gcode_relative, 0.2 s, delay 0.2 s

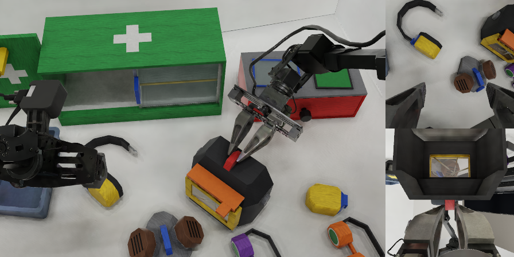R 278 -51 157, -65 63 -42, -70 -72 0, 14. L 208 211 248, 33 -28 -90, -24 -95 20, 70. Camera -104 59 826, 55 -4 -83, -7 -100 0

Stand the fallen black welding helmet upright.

T1 G91 G1 X0.2 Y-0.4 Z0.4 A0.0 B0.0 C0.0 S0.0
